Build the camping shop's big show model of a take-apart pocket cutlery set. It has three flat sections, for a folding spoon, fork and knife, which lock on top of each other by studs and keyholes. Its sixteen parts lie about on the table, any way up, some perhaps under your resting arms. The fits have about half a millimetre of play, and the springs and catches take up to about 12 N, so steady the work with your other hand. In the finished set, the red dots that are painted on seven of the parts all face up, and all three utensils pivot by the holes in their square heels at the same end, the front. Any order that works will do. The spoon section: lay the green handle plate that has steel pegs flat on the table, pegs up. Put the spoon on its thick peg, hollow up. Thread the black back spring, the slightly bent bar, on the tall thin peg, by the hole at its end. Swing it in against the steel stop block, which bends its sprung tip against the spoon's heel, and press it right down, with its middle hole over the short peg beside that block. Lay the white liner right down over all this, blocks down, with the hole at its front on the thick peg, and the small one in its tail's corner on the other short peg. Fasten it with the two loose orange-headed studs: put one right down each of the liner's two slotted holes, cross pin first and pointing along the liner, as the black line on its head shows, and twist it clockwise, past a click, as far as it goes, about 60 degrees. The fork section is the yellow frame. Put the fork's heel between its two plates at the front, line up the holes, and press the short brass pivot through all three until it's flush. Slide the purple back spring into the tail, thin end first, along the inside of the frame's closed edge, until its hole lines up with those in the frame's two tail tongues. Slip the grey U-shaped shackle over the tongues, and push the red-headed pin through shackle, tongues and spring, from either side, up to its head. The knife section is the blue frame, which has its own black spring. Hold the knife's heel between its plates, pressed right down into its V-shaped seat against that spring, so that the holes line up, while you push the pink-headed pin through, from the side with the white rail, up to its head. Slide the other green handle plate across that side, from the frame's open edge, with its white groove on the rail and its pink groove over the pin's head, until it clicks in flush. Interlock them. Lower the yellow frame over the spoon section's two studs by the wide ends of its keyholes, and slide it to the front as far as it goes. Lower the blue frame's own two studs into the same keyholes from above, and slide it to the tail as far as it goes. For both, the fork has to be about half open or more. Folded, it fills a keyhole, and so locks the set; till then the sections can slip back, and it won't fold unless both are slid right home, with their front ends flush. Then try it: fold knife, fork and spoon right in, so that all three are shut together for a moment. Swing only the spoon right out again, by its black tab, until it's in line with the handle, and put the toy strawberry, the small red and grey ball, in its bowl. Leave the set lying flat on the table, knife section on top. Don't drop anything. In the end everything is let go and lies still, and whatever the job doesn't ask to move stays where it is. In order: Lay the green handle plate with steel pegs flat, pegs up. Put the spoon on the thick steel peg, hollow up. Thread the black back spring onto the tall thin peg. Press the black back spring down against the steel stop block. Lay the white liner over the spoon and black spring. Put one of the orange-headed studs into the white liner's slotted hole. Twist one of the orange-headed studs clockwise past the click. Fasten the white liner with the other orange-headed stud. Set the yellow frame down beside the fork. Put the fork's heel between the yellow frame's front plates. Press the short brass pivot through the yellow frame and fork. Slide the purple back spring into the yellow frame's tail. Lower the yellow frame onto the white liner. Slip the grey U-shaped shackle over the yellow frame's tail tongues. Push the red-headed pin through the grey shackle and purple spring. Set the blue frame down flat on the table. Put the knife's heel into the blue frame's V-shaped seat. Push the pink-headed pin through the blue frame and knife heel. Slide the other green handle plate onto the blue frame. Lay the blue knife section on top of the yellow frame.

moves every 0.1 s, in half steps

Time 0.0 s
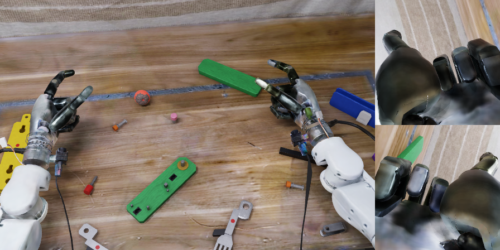C555 R545690418412485545462464415095e600670277 L440682403580491560448539576095e421662255

R486506486506488489500 L488502482500506514500
R471512472511478479500 L477504463502512531500
R466518467512474473493 L464506451503514539500
R464520467512472473493 L460508450501514538500
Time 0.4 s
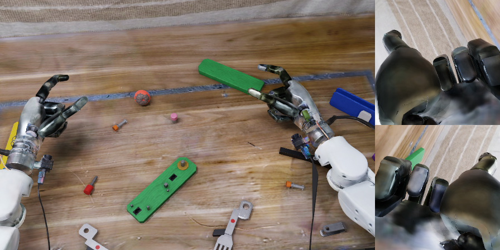C555 R539692412405495531471475407090e602668279 L436683396584506553447527580095e414659251

R464516467513472476493 L462508451501516538500
R466516467513472476500 L464506451501516538500
R464520467512472473495 L464508453501514538500
R466518467512474473500 L464508451503514539500
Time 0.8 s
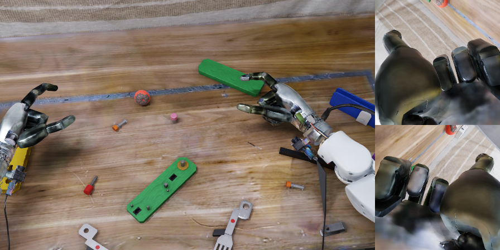C555 R532695405401511511487488402081e604665283 L430684387585528544451513586095e405652246

R464516467514474474495 L466506451503516539500
R464516467514472474500 L464506451501516538500
R464516467511472475495 L464506453501514538500
R466514467511472475500 L466506451501514538500
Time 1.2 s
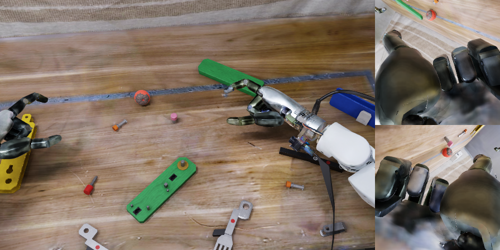C555 R525698398404529494506498400074e605662288 L424686377579550536459499591095e398644242

R464516467514472474500 L466506451501516536500
R464514467514472474500 L464504451501516536500
R464514467514472474494 L476504471501508522500
R462512467514472474494 L489500489501502508500
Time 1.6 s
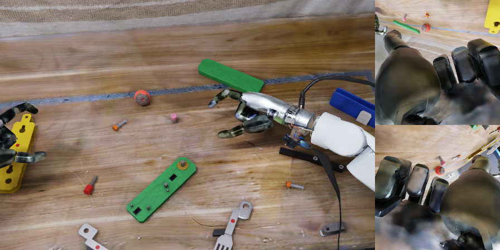C555 R518701391414547480525504403068e605659293 L418686370570564531467491594095e393637240

R460510466513472476500
R460510465513472476500
R462512465514472474500
R460512465514472474500
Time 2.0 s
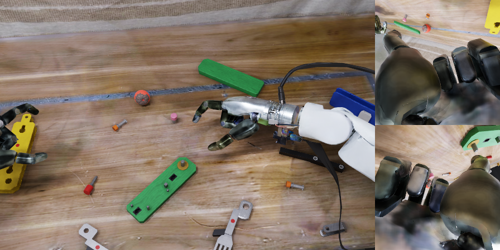C555 R510704384430564470544506411067e604656298 L419687370570564530467491594095e393637239

R460510466513472476500
R460512465513470476500
R473504478508482487500
R474502480506484489500
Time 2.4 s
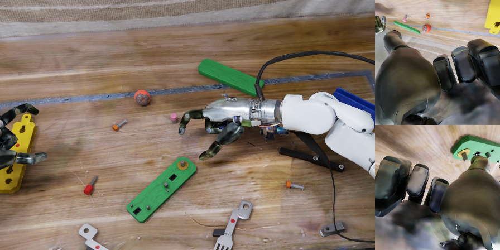C555 R504706379445576465559505419067e601653303 L419687370570564530467491594095e393637239

R479510479506484483500
R471506478508482485500
R480500485505490493500
R486504486505492493500
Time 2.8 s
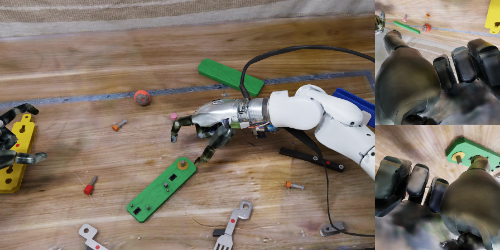C555 R500707376455581464566503425067e600652306 L419686370570564530467491594095e393637239

R487506488505490491500
R488504486503490492500
R485502490503492494500
R487506488503492492500
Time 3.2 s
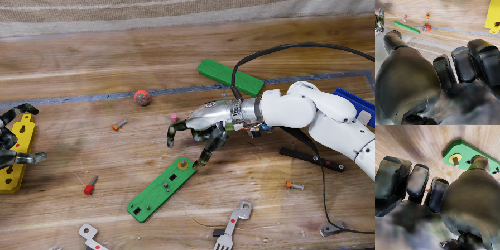C555 R499709374461585463571501429067e599651307 L419686370570564530467491594095e393637239

R485504488505490493500
R487502490505492495500
R493500493
R497500496
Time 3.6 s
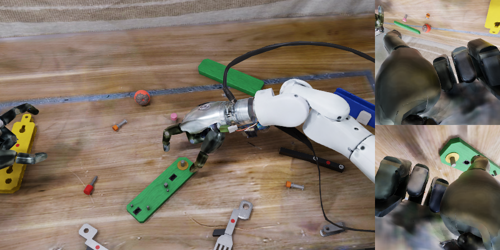C555 R497709372465587464573501432067e598651308 L419686370570564530467491594095e393637239

hold
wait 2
R495518489
R492536481
R490548470498500498500
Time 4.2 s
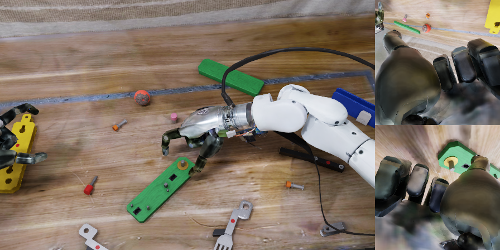C555 R496713370466587464573501432067e597652307 L419686370570564530467491594095e393637239

R492546471
R492526483
R493516489
R493514493
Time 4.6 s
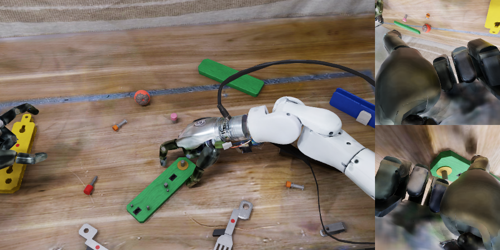C555 R495718367467587464573500432067e597654305 L419686370570564530467491594095e393637239

R497514494498502500460
R499508496498502500460
R500504498500500500460
R500504498500500500460
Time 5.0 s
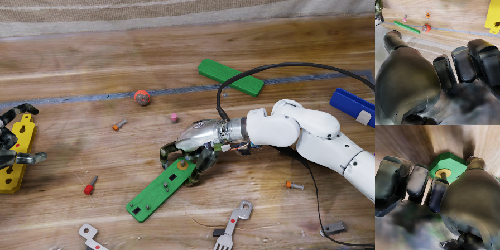C555 R495719367466587464573500432052e597655305 L419686370570564530467491594095e393637239

R500504498500500500460
R500476498
R500448498
R500452502
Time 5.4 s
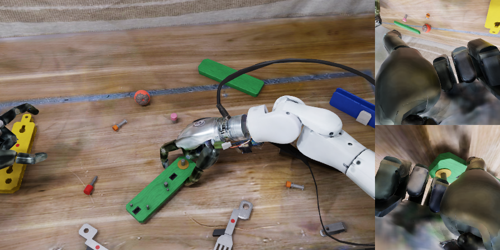C555 R495716366467587463573498432052e598654305 L419686370570564530467491594095e393637239

R497474506
R500496502
R502498502
hold
R502498502
R502498502
R502498502
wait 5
R502472514504488501490 L514498498505512509500
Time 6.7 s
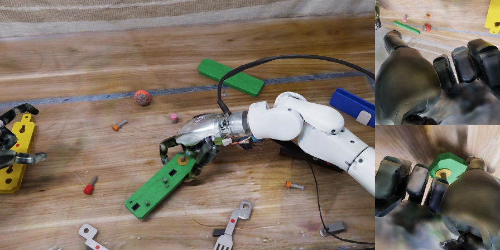C555 R495712366467587463574500433052e598653306 L419687370570565530469490595095e393637240

R504446529510478499490 L531496496512522516500
R500450532510484499490 L522492501511516511500
R500454528510482499490 L524492503511516511495
R505452523512476498490 L530492500512524516495
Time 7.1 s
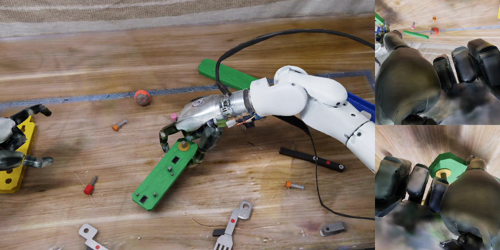C555 R496702371472590465583504444052e594647313 L425686368567570525485480597091e394637244

R501456524510482499490 L524490503511518510500
R502454531510482499490 L521488507511516511500
R505452527511476495490 L530494502512522516500
R501454526510484497490 L526490503511518510500
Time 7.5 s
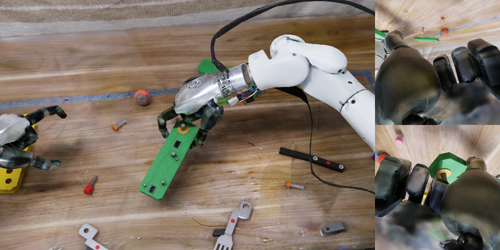C555 R496692376478592469590507457052e587639322 L430685368563575521501473596090e395638250

R504452531510484499490 L523486507511516510495
R507454527512476498490 L530490502514522516495
R503456527510484499490 L526490501511518511500
R504478519 L527484506513518512500
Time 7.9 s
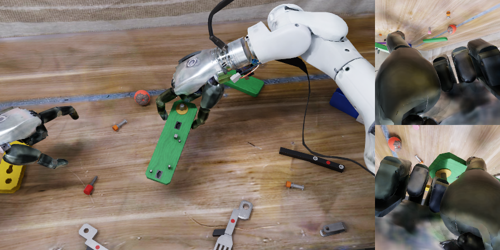C555 R497683381480594473594511468052e580630328 L435684367559579518516466593085e396638256

R506506503 L534490502514524516500
R501508496 L544484502516530518495
R498504498 L542480505518530518495
R498502498 L544478506520530519495
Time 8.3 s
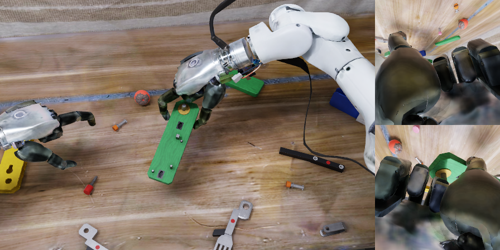C555 R498684381481594473594510468052e580630328 L442684366551584515537462585079e397636263

L544478506518528518500
R496502497 L546478504518528516500e501474540
Re501488504 L548478502518530518500e499468540
Re501486504 L545484498517532520496
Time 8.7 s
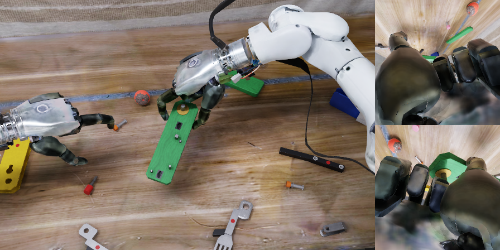C555 R497684381480594473594510468052e580629329 L451682365541590516561460568075e398632271

R502504500 L545482498517532520495
L550480501518532518500
L552478501518532518500e499464536
L550480501518530518500e498458534
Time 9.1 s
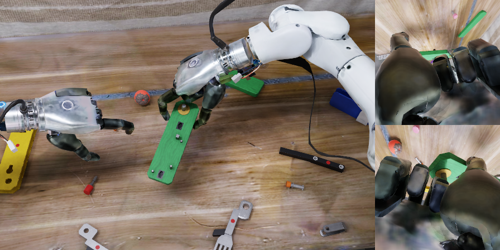C555 R497684381481594473594510468052e581628329 L460679364533593519579462549071e399628278

L543486496517532522500
L543490496517532522496
L551482497518532518500
L553480497518532518500e505458535
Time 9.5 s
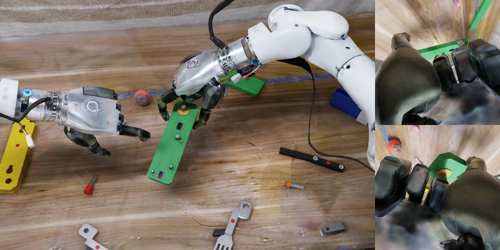C555 R497684381481594473594510468052e581628329 L466679363523594523591470530066e400624283

L551482497517532520500e505452535
L543488496517532522500
Re504488503 L543488496517530522500
Re504488503 L551484495517532520500
